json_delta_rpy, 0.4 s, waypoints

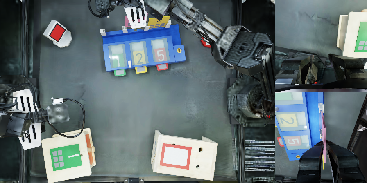R 283 -12 163, 1 -1 -100, 99 13 0, 3. L -46 283 205, -1 0 -100, -98 -20 0, 29. Camera -1 1 853, 5 -2 -100, 0 -100 2

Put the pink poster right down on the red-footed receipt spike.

{"right": {"position": {"x": 0.9, "y": 1.9, "z": 2.6}, "rotation": {"roll": -0.6, "pitch": 0.4, "yaw": 0.0}, "grip": 0.00}, "left": {"position": {"x": 0.0, "y": 0.2, "z": -0.2}, "rotation": {"roll": 0.1, "pitch": 0.0, "yaw": 0.0}, "grip": 0.47}}
